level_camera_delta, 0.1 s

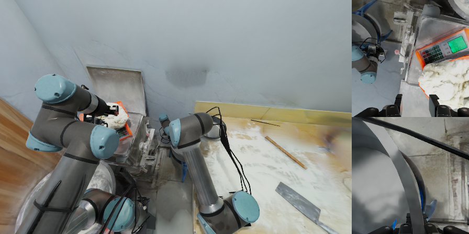R -39 1095 670, 19 98 -8, -97 20 15, 12. L -307 471 430, -1 86 51, -100 3 -6, 40. Camera 901, 1 75 66, 100 -1 0

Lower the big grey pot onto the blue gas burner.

R500503500500500500488 L500500500500500500500
